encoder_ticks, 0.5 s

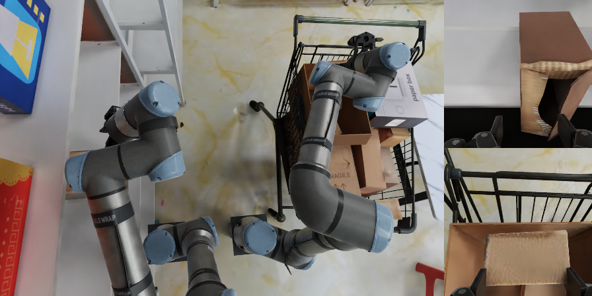R joints -115 -105 -83 -61 99 -21, 590 -550 968, 40 -1 -92, -3 -100 0, 80. L joints -79 -66 -96 -101 129 102, 312 273 1138, -1 64 -77, -100 -2 0, 60. Camera 74 3 1863, 26 -7 -96, -9 -99 5
745,851,1109,1359,3178,1806,80,1146,1301,958,902,3518,3210,60

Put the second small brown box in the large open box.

745,753,938,1624,3178,1807,70,1146,1301,958,902,3518,3210,60
